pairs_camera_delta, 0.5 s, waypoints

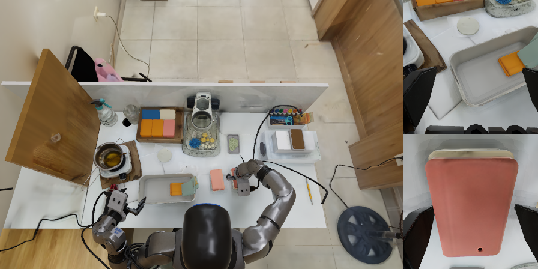R 164 199 1015, -3 37 93, -99 10 -7, 75. L -253 226 825, 34 -45 83, 92 33 -20, 82. Camera 1037, 1 -37 -93

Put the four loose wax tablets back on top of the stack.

R: position x=+3 y=+2 z=+8 rotation rx=-0.1 ry=+0.3 rz=-0.2 grip=-11 | L: position x=+0 y=+0 z=+0 rotation rx=+0.0 ry=-0.1 rz=+0.0 grip=+1
